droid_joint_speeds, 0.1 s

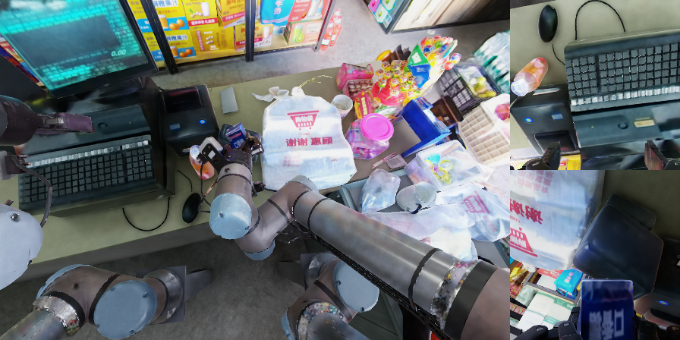R joints 125 -94 138 -185 -124 2, 410 -15 257, 85 -9 -51, -10 93 -34, 50. L joints 72 -127 112 -102 -82 -15, 369 341 413, 46 -1 -89, 1 100 0, 88. Camera 83 -11 812, 38 -7 -92, -9 -100 4

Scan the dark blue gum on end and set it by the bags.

[0.01, -0.18, 0.07, 0.25, 0.06, -0.09, 0.88, 0.00, 0.00, 0.00, 0.00, 0.00, 0.00, 0.00]
